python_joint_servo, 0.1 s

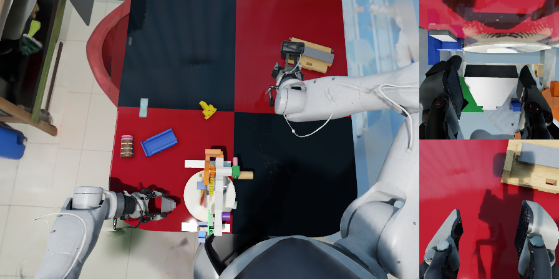R joints 34 -29 -73 -103 79 38 -46, 443 -539 119, 55 -59 -59, -73 -69 2, 57. L joints -3 -70 51 -60 -105 41 -60, 345 99 62, -50 -58 -64, 78 -63 -3, 54. Camera 253 -33 994, 17 -14 -97, -64 -77 0
right.servo_j([0.600, -0.505, -1.278, -1.792, 1.385, 0.671, -0.811])
right.gripper.move(0.057)
left.servo_j([-0.052, -1.223, 0.890, -1.039, -1.836, 0.715, -1.048])
left.gripper.move(0.054)

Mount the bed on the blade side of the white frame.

right.servo_j([0.541, -0.532, -1.224, -1.714, 1.452, 0.669, -0.829])
right.gripper.move(0.058)
left.servo_j([-0.069, -1.239, 0.924, -1.038, -1.859, 0.704, -1.052])
left.gripper.move(0.014)
